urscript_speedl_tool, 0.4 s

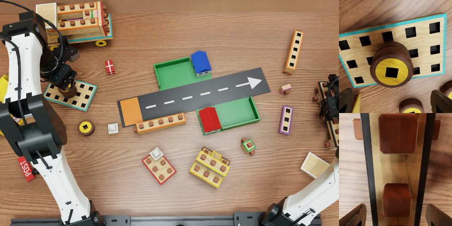R 523 865 304, 0 100 1, 100 0 7, 59. L -334 803 391, 0 100 -2, 87 -1 -49, 75. Camera 899, 0 94 34, 100 0 0

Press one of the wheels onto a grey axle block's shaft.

speedl(in_tool([-0.005, -0.014, -0.007, 0.00, 0.00, 0.00]), a=5) # right
rq_move(99) # right
speedl(in_tool([0.000, 0.000, 0.000, 0.00, 0.00, 0.00]), a=5) # left
rq_move(51) # left
